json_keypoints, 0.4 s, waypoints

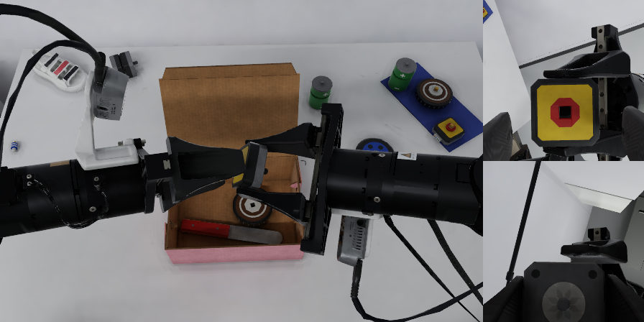R 214 -4 321, 25 93 -26, -95 18 -25, 42. L 205 33 331, 28 -93 -23, -28 -31 91, 63. Camera 5 1 706, 49 2 -87, 1 -100 -2
{"right": {"points": [183.6, -116.2, 352.3, 243.2, -9.9, 329.4, 183.9, 1.6, 313.5]}, "left": {"points": [171.2, 144.5, 358.3, 193.5, 19.8, 368.9, 217.2, 45.6, 293.2]}}

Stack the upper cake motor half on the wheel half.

{"right": {"points": [183.5, -116.1, 352.2, 222.9, -5.8, 324.0, 203.9, -2.1, 318.9]}, "left": {"points": [179.5, 125.2, 353.5, 202.0, 0.7, 363.9, 226.3, 26.4, 289.0]}}
